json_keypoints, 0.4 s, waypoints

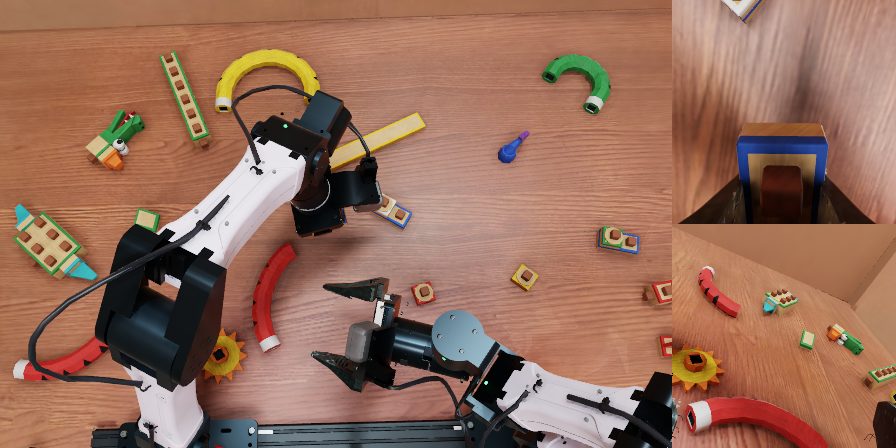R 153 44 158, 29 95 -15, 87 -20 45, 91. L 326 44 85, -1 -18 -98, -98 -18 4, 31. Camera 19 24 908, 34 1 -94, -2 -100 -1
{"right": {"points": [118.0, -70.0, 175.6, 104.1, 54.5, 133.1, 201.2, 32.6, 183.0]}, "left": {"points": [327.1, 65.6, 202.6, 301.5, 39.2, 85.6, 351.5, 48.3, 83.6]}}

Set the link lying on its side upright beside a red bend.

{"right": {"points": [119.9, -68.5, 172.3, 106.2, 55.5, 128.4, 204.0, 33.5, 177.2]}, "left": {"points": [336.8, 32.2, 165.8, 329.6, 32.9, 45.6, 349.6, 32.6, 46.1]}}
